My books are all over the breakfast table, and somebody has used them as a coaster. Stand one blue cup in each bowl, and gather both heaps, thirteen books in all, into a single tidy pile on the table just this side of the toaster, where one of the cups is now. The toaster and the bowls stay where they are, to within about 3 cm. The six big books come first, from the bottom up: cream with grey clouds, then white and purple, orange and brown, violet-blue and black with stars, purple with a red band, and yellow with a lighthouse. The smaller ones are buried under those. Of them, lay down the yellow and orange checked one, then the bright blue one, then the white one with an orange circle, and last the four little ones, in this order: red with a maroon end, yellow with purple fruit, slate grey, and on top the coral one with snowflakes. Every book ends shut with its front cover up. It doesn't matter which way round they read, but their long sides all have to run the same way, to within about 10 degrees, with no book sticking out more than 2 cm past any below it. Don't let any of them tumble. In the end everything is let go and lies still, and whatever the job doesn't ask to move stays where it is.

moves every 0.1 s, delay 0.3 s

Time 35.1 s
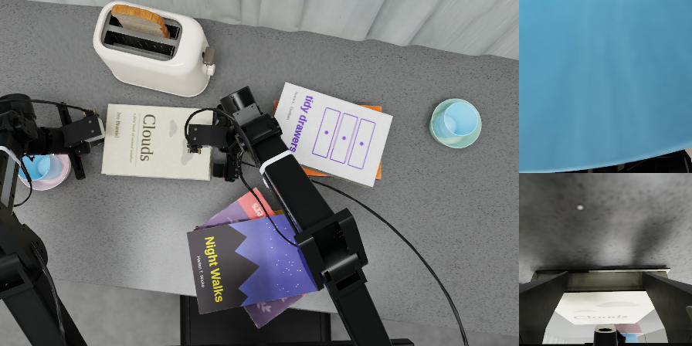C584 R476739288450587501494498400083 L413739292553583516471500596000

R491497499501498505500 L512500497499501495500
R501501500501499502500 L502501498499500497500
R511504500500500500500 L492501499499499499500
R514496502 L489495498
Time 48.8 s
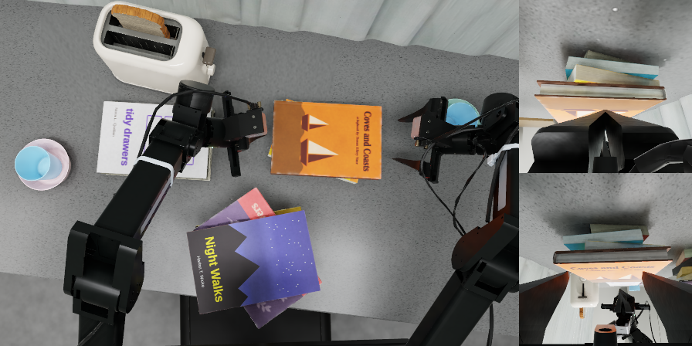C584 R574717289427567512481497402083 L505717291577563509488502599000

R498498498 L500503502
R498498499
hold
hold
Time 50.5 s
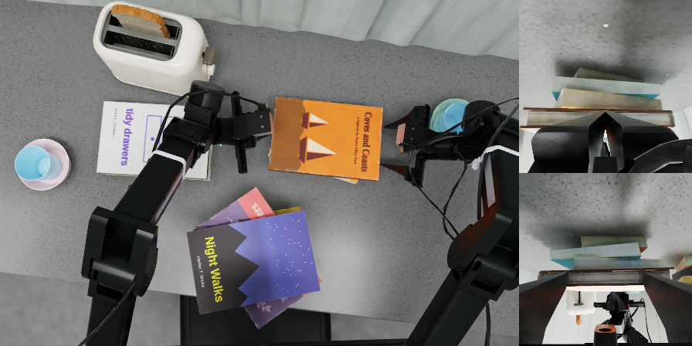C584 R569725286425565511481496402083 L508726295577563505493501600000

R469483504502499512500 L536476475498512487500
R464479506502499514500 L542470472498514484500
R458463508503498515500 L538455473498514483500
R453448510503498515500 L533440474498513482500
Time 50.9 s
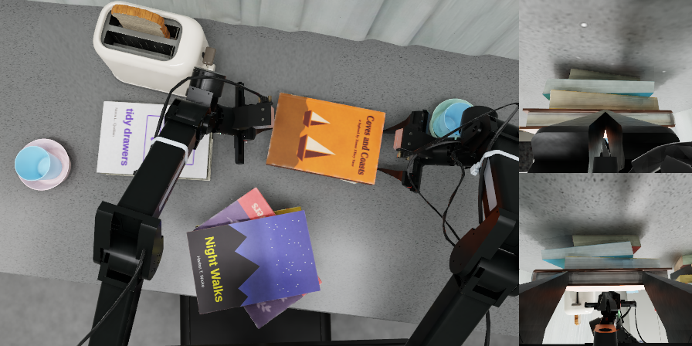C584 R568725284425565512480495402083 L508726296578563500500501600000

R436439510503497515500 L514432475498510481500
R422440510504496516500 L500428475499508481500
R410445508503495516500 L487434474498506480500
R406447505503494517500 L483439474497504479500
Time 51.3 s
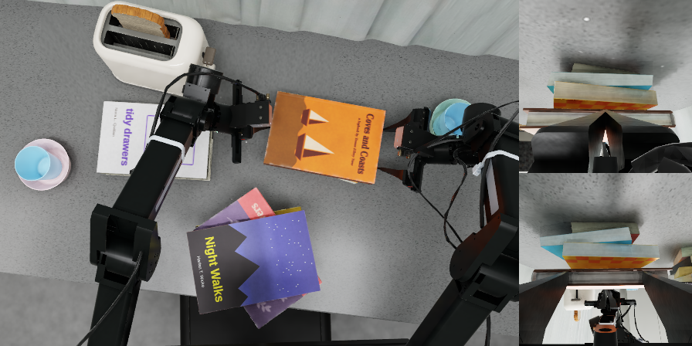C584 R564716285426566512481496402083 L505719297577564500499500600000

R405447503503493517500 L482441474497504478500
R406447502504493518500 L483440476498503478500
R404452502505492517500 L481445478499503478500
R402457502505491517500 L480450481499502477500
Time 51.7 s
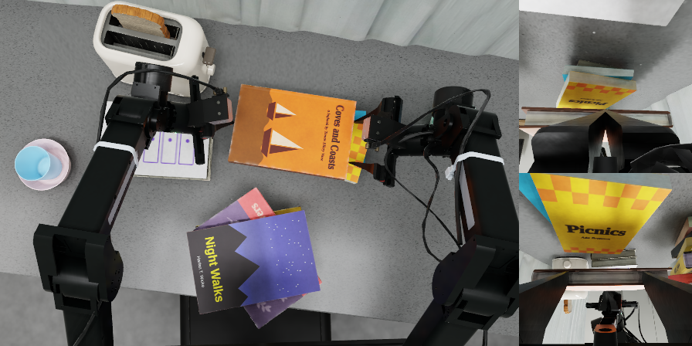C584 R543705286426567508485496401083 L483708295576564508489500599000

R401465501505490517500 L479459484499502477500
R401471500505489516500 L479464486499502477500
R401473500505489514500 L480467489500501477500
R401475499505489513500 L480469493500500476500
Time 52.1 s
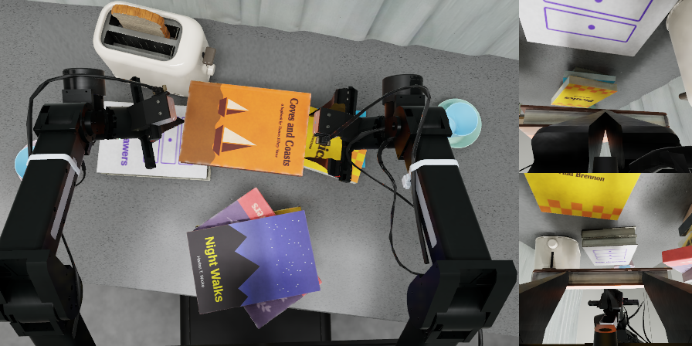C584 R518698287425565506489497401083 L458702294575564518477500597000

R404482497505489512500 L483476495500500476500
R407487496505488513500 L486481496501499477500
R418499494506489513500 L497492497502500477500
R427507492506490512500 L507501498502501477500
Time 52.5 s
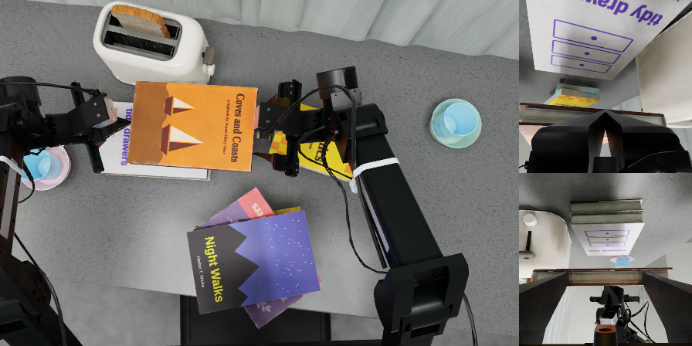C584 R494697289424564504493498400083 L433702294574563525468500595000

R439513491506490512500 L519509498502503478500
R446516491506490512500 L526511499502504478500
R450514491506491512500 L529510500502504478500
R450515489506491512500 L530510499501503479500
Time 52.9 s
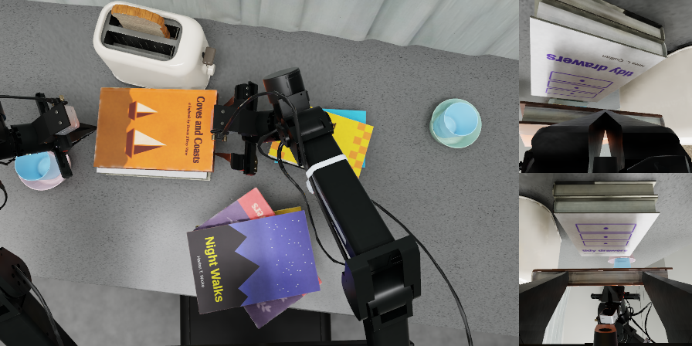C584 R478708289423564502495498400083 L418714292573563528463501593000

R459508490505492509500 L530500499501502480500
R468501491504494507500 L532490500501502482500
R475495493503495507500 L530488499500503486500
R479495494503495506500 L526493498499503488500
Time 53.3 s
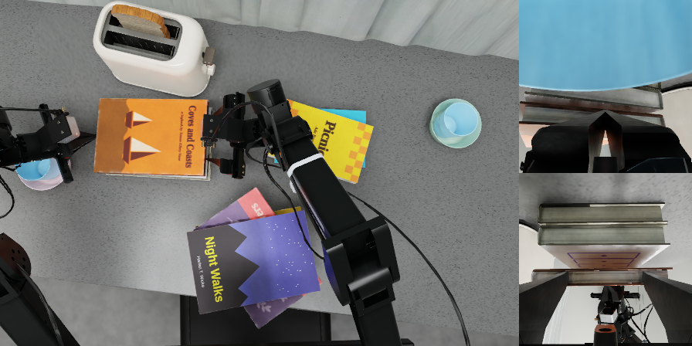C584 R474722288424565502496498400084 L413727292574561529463501593000

R487497497502497504500 L517495498499502491500
R495499499501499503500 L508496498500501494500
R503501500501500501500 L500497498500500496500
R512503501500501500500 L491497499500500498500
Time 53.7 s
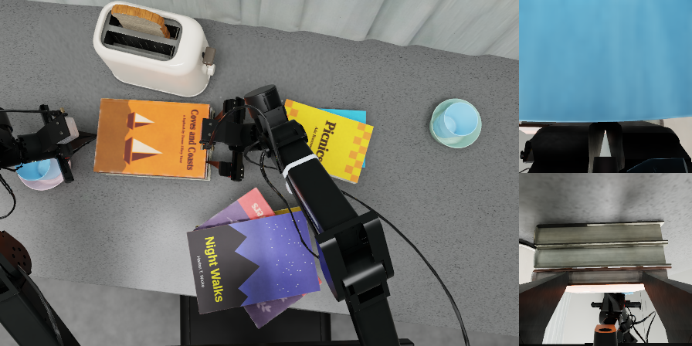C584 R474725288426567502494497400083 L413727292575559529463501593000

R514495504 L489491500
R512486507 L491486499
R505486506503500501500 L497490497
R501492504503500501500 L503496496
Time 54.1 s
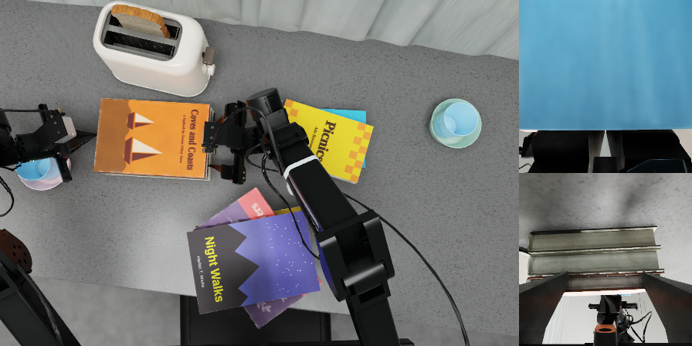C584 R477727286426567500494494400084 L411726293576558530463500593000

R499497503 L504499497
R499498504 L503499497
R499497505503500500500 L503499497
R499497505503500500500 L503499497
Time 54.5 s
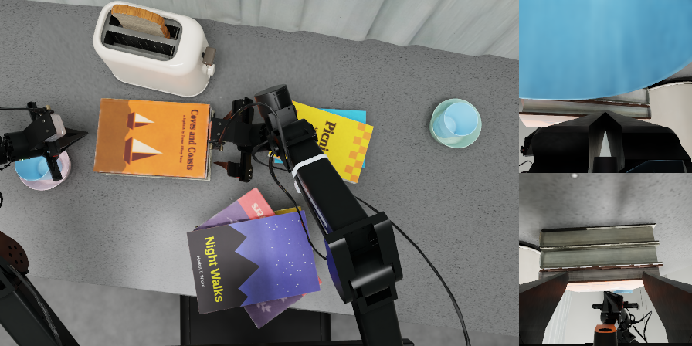C584 R479724287426567501494494400084 L409723293576558530463500593000

R499497504 L503499498
R499498504 L502499499
R500498503
hold
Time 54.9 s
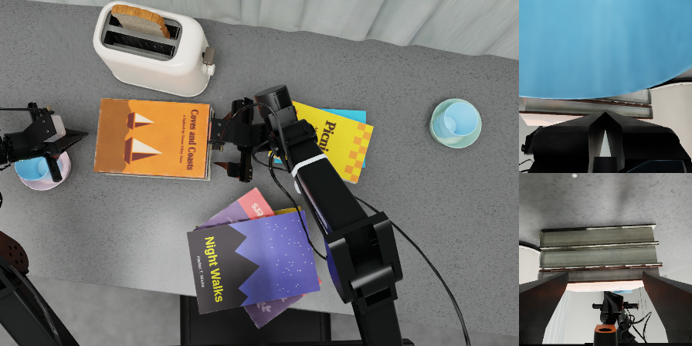C584 R478724288425566502494496400084 L409723293576558529463501593000

hold
hold
hold
R500491500 L500491500
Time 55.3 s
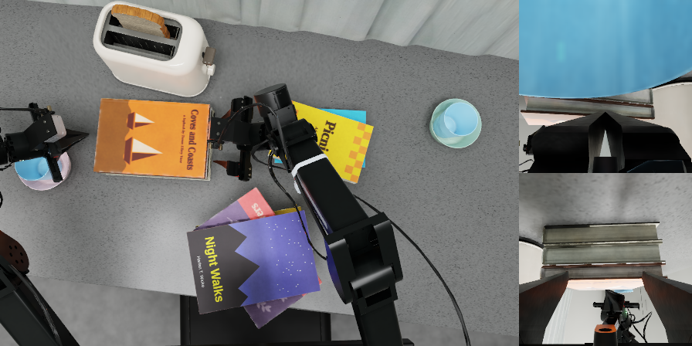C584 R478723288425567503494497400084 L410723292576558529464502593000

R500482500 L500481500
R501464499 L501462499
R503452497 L502447499
R514452483499498501500 L513446483
R525458471499497501500 L525452466501501501500
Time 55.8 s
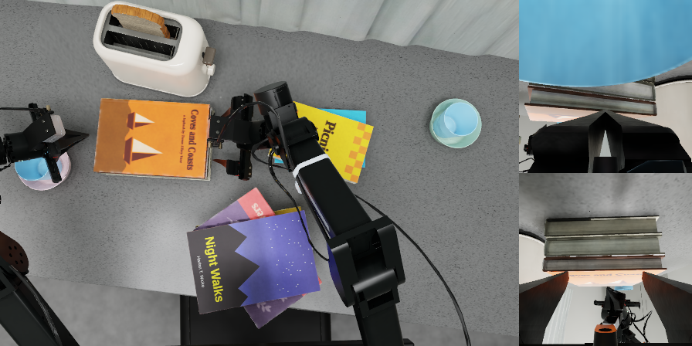C584 R478717289426567503494498400084 L410718292577557528464504593000

R536476460498495501500 L535469455501502502500
R540488456498494501500 L538482451502502503500
R540494454498494502500 L539491448501502503500
R539493453498493503500 L538491449501502503500
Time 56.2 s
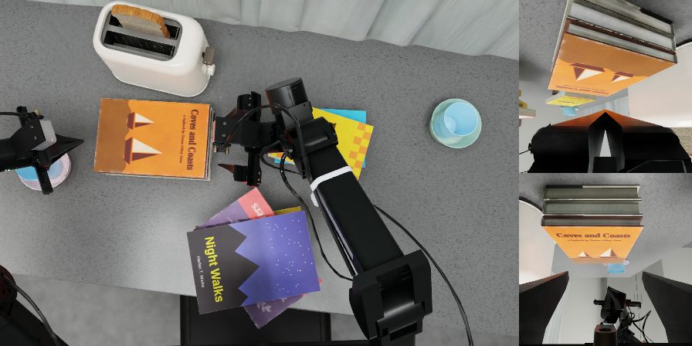C584 R486699280425566502497499400084 L419700281577557527465503594000

R539492454498493503500 L538491449501502504500
R539492453497493503500 L538492449501502504500
R538492452497493503500 L538492448501502504500
R538491452497493503500 L538492448501502504500
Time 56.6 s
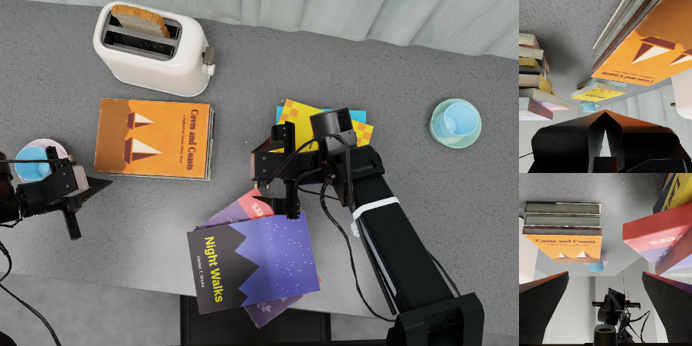C584 R503696264424565496503497400084 L436696259578558524468503595000

R538490451498493503500 L539491449501501504500
R537490450498493503500 L539491449501501503500
R533492454498494503500 L534494455
R530494458498494503500 L530497460500500503500
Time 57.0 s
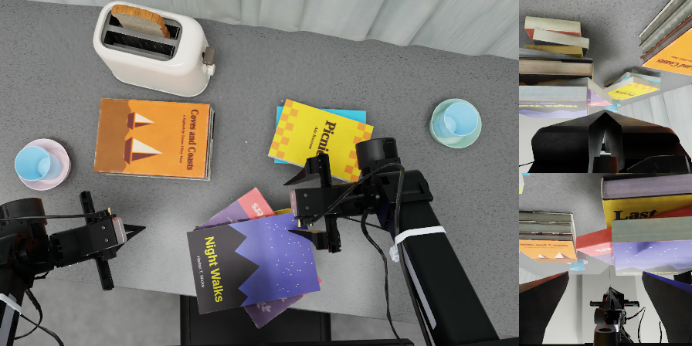C584 R518693248424564489511496401084 L453693238577560521472502596000

R519505472499496502500 L518507477501499503500
R509515482498497501500 L508516491501498502500
R502512491 L500513501502498502500
R501505495 L499504505503498502500
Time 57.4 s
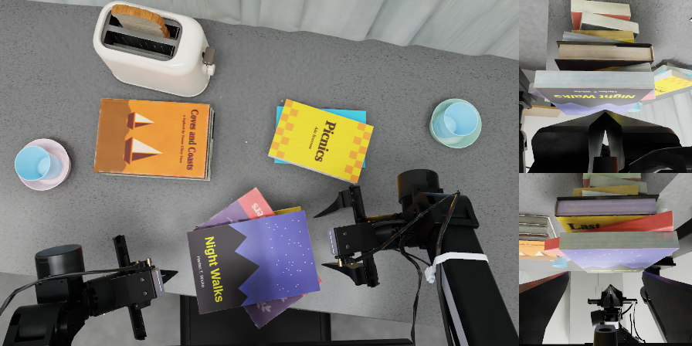C584 R530692235423562485516496401084 L466691221577561519475502597000

R500500497 L499499505503499502500
R500500496 L498500504502499502500
R500500496 L498500504
R500500496 L498499504
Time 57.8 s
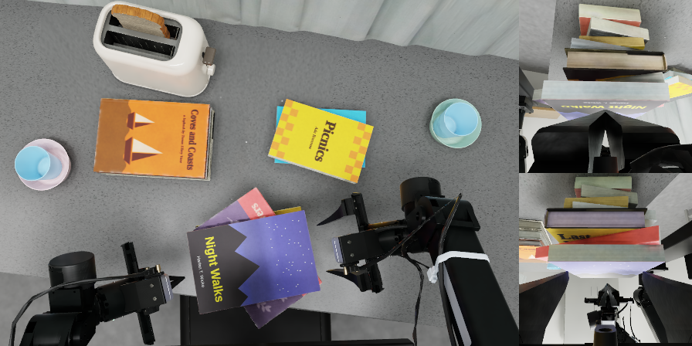C584 R531695234423562484518497402084 L467695221577561519474503597000

R499500496 L498499503
R499500497 L499499502
hold
hold
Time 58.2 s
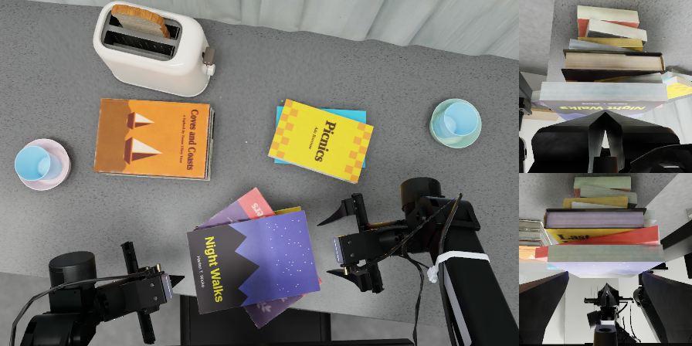C584 R531695233423562483518496402084 L466695221576562520474502596000

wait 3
R499509501 L501509502501500500500
R498519502501500500500 L502518504502499500500
R494522502 L506522502
R491519502 L509519502500500499500
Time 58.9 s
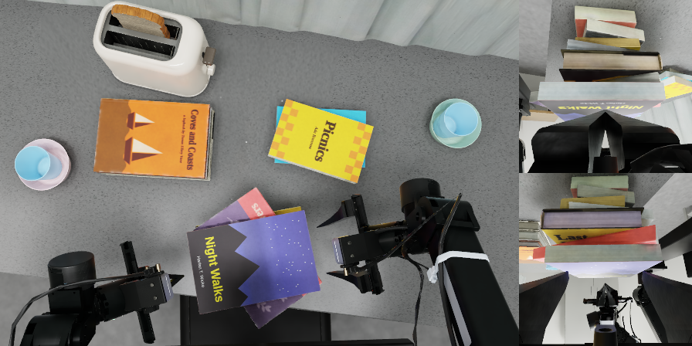C584 R531696233423561482518494402084 L466696222576562521473500596000

R488508500501501503500 L512509501500501498500
R486500499500501505500 L513500500501502496500
R483490498498502508500 L515490498502504493500
R478483496497501512500 L519481495503508488500
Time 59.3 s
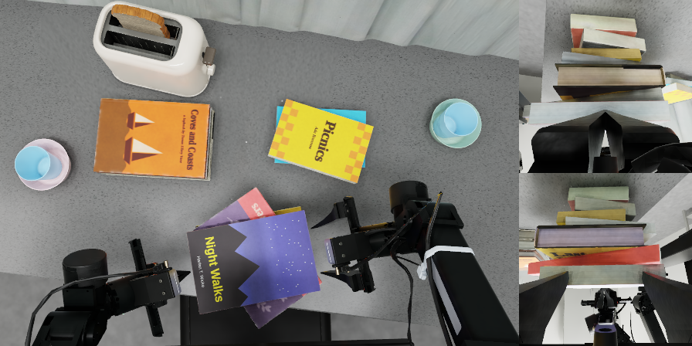C584 R528703232423561482519495402084 L469702222576561521474500596000

R477469498497502513500 L520466494503509486500
R475454499497502515500 L521451493504511485500
R461451515498503515500 L508451510504509483500
R446458529498504516500 L494460527503508482500
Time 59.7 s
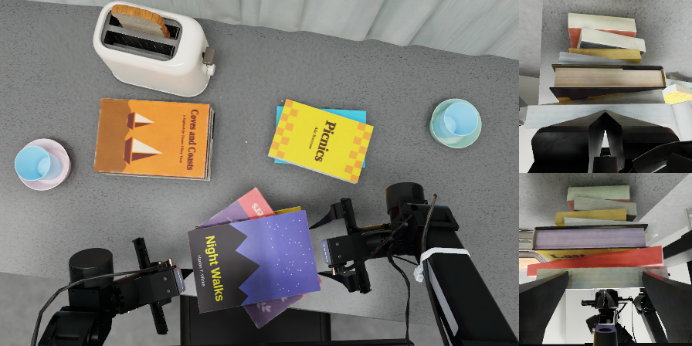C584 R527703232424562482518494402084 L469702223575563522472500596000

R435467538499504517500 L486470539502506481500
R432471539500503518500 L485474543503505480500
R431471539501502518500 L486476545502503480500
R430469538502501518500 L487476545502502479500
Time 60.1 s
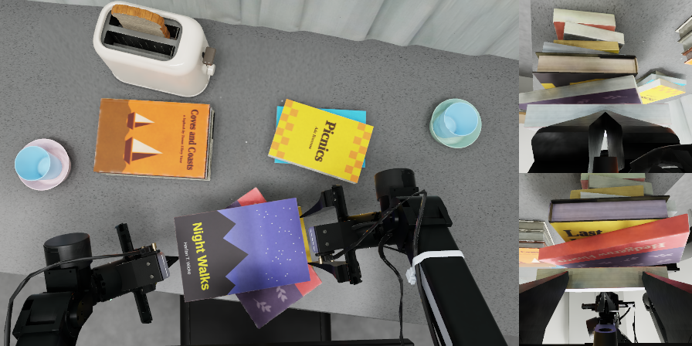C584 R518696241425565485514494401084 L460695234574563522471500596000

R429470537503500517500 L489475546501502479500
R429471536504498515500 L491476546501501478500
R429472536504497514500 L494475546500501478500
R429472534504497513500 L496475546499500477500
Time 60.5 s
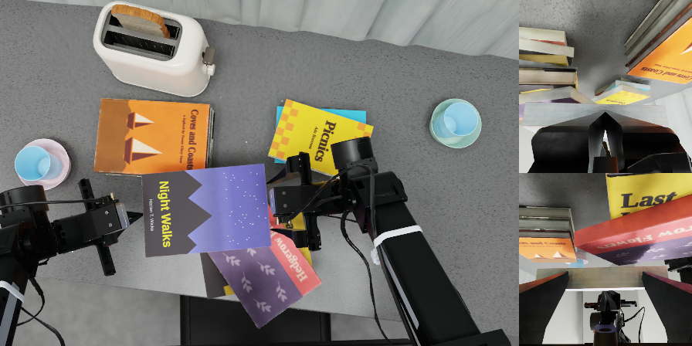C584 R502695257423564492507495400084 L443696254573564524469500595000

R428472533505497513500 L498475547499500477500
R426472532505496513500 L498477548499500477500
R429482529506495514500 L504488544500500478500
R434493524506494514500 L510500539500500479500
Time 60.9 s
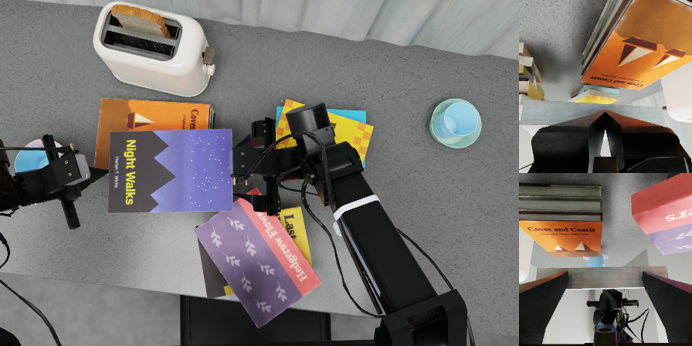C584 R486695273424565498500496400084 L427697274573563526466500594000

R446506513506493513500 L522514526499501479500
R454512505507491513500 L532521516499502479500
R460513500507490514500 L538522508499503479500
R462512500508490514500 L540522507500503480500
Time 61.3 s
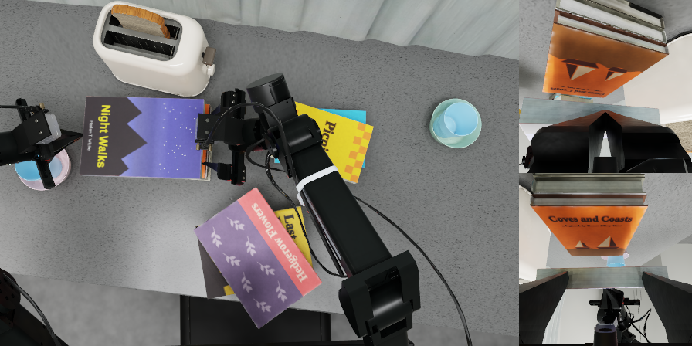C584 R474702286424565502495497400084 L415704290573562529464499593000

R467503498507491512500 L538510504500502481500
R472496496506493510500 L536501501499502483500
R477491496505494509500 L532494499499502485500
R481492498504495508500 L527497498499502487500
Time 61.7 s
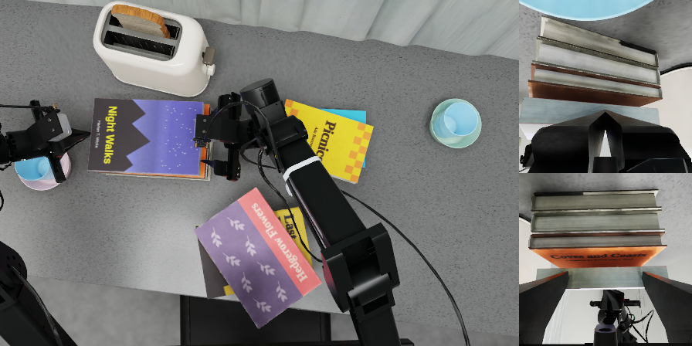C584 R472718287425566501495496400084 L414720292573562528464500593000

R488495500503497506500 L518499498499501490500
R497499503502498503500 L509501499499501493500
R505501504502500502500 L500502499499500495500
R514504504501501500500 L492503499500500497500
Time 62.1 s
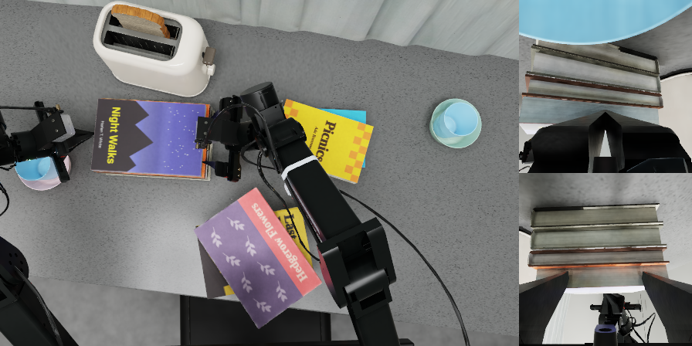C584 R473720287426567502494496400084 L414720292574560529463500593000

R514497505 L490497499
R512486507503501500500 L491492498
R504486506504500501500 L497494496498500497500
R499492504504499501500 L503501496498500497500
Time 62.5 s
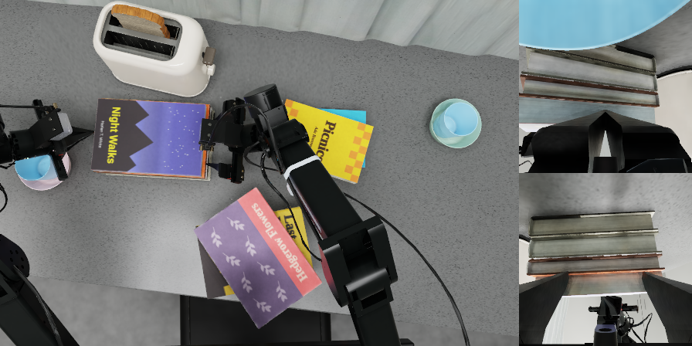C584 R476721287426567500494493400084 L412719293575559530463499593000

R499498503 L505505496498500497500
R499498503 L504504497
R499498503 L504503497
R498498503 L504502497
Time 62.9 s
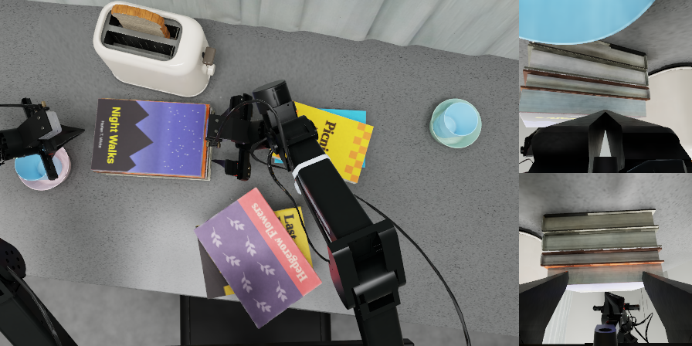C584 R478718288426567502493495400084 L410717293575559530463499593000

R498498503 L503502498
R499499502 L502502499
L502502499
hold
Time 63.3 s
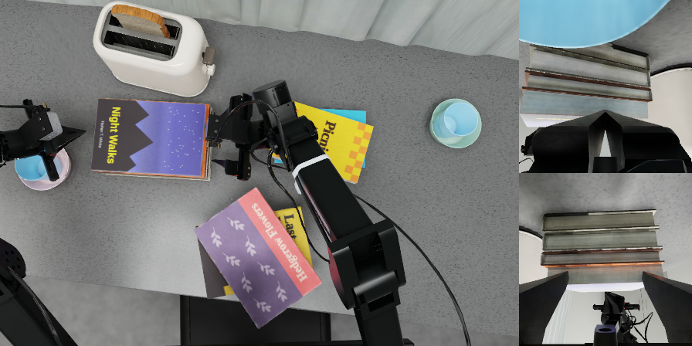C584 R478718288426567502494497400084 L410717293576558530463500593000

hold
hold
hold
R500489499 L500489499
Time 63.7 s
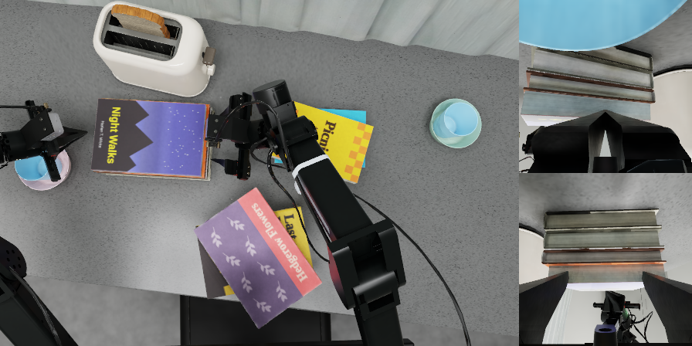C584 R478718288425567503494497400084 L411718292576557530463501593000

R500478498 L500478498
R505464489500503500500 L505462494500502501500
R509456480499505499500 L510453491500505501500
R515466471499509498500 L518464487500508502500
R520482464499511497500 L524480484499510503500
R524497460499514496500 L529495481498512504500
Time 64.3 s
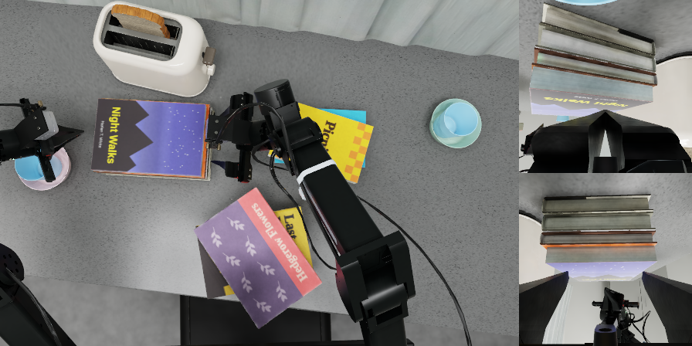C584 R479706284425566505492498400084 L413707291577557528465501594000

R524500460500515496500 L530499481499513504500
R525499457500517496500 L534500479499514504500
R527498453500518496500 L537500478500515505500
R529498447499520496500 L543500475500517505500
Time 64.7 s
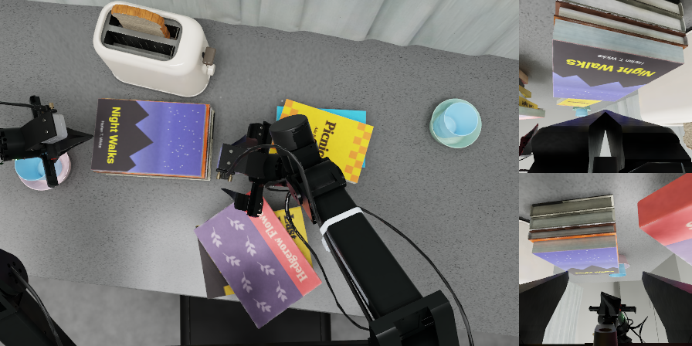C584 R488702267430570513478497403084 L424702286579558517478502598000

R531499443499522497500 L548500473501518506500
R531499441498523497500 L551500471501519506500
R531499442498524497500 L552500472502519506500
R529499444498524497500 L551500472502519505500
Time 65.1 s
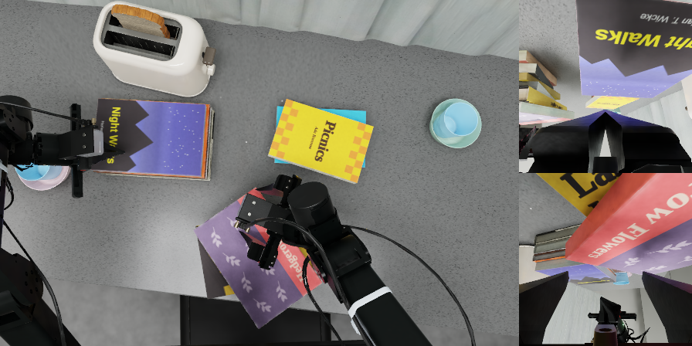C584 R499701244438574527457497410084 L441702277579561500498502600000

R529501444497524496500 L550501471502518505500
R528502449496523496500 L547500472502516505500
R528502454496522496500 L544500474502515505500
R524502464497519496500 L535500480502512505500
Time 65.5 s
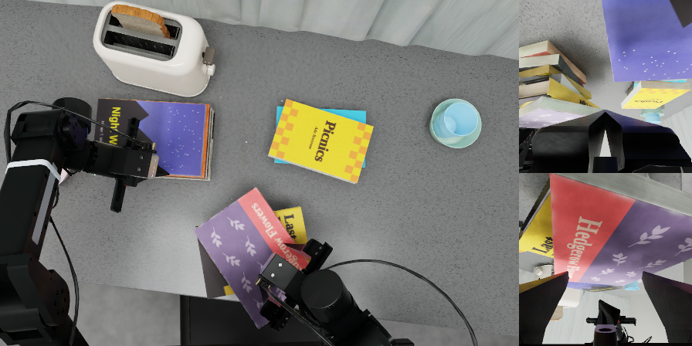C584 R509700221449576540437498423084 L463702266574565481523501597000

R521501472498517497500 L528500483501509504500
R516500484499514498500 L517500489501505503500
R513500492500511499500 L511501493501504503500
R507498499502508500500 L503501498501502503500
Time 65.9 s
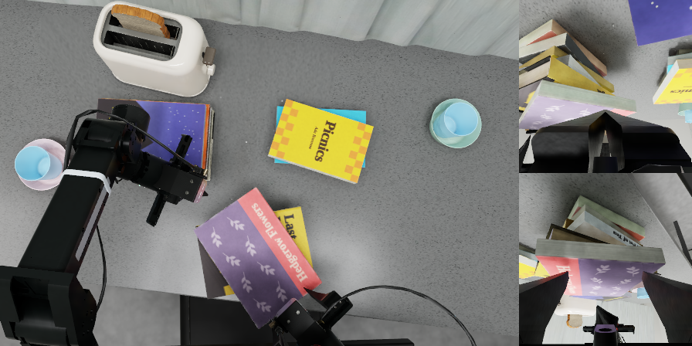C584 R516701204460580544424498435084 L479702257568567470540501592000

R504497503502505501500
R502496505502504501500 L497500501
R502497504502503500500 L497500501
R501497504502502500500 L497500501
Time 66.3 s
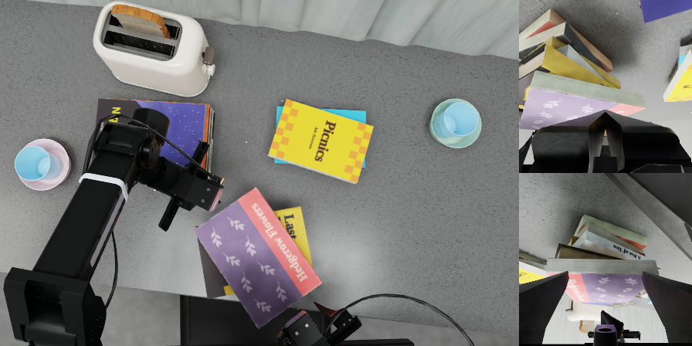C584 R519702201465582546419498441084 L482702255566568468543501590000

R502496505503502500500 L498499501
R501497504
R500497502
R500498501
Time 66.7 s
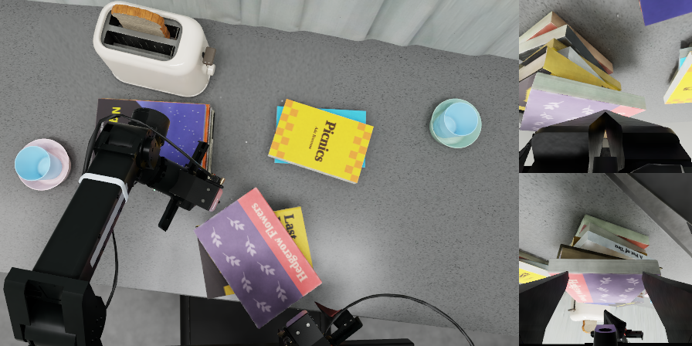C584 R520702201465581547418499442084 L481702256565569468543501590000

hold
hold
hold
hold
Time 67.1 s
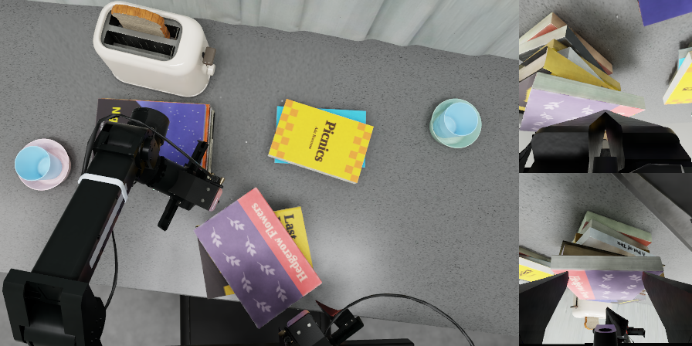C584 R520701202466580548418499443084 L481702256565569468543501590000

R498505501 L501509500501500501500
R496510502500500501500 L501518500502500503500
R496516503 L502522498503500504500
R496518502 L503521497502500503500
R495514502 L504514496
R495509503 L505508496
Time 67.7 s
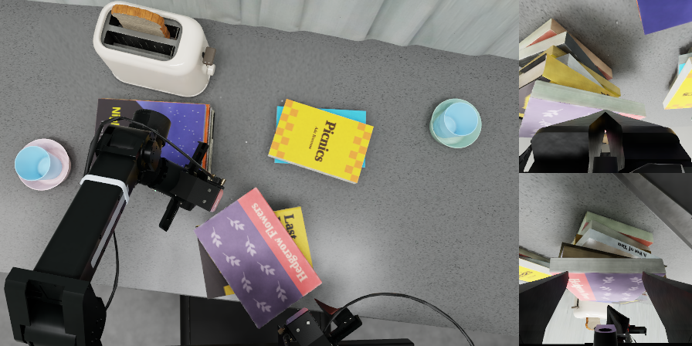C584 R519704203466580549417499444084 L481706255563572470543501590000

R494504505500499502500 L506505492499500500500
R493501505501499502500 L507502490498501499500
R491496507502500503500 L508499487496501498500
R490491510504501505500 L509497484494501497500
